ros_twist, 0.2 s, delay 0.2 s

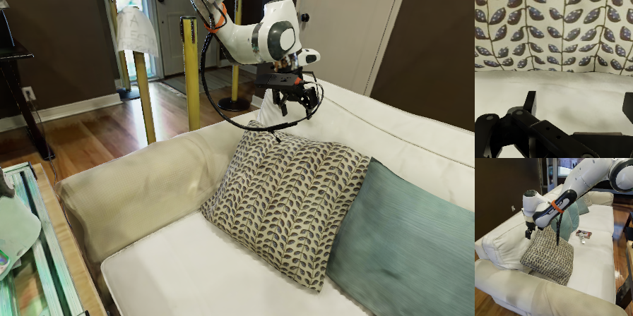R 797 -20 476, 24 -20 -95, -10 97 -23, 89. Camera 115 -486 848, 56 61 -56, 76 -65 5

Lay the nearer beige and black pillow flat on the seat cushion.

twist: {linear: {x: 0.016, y: -0.003, z: -0.024}, angular: {x: 0.00, y: 0.00, z: 0.00}}
gripper: {position: 0.089}
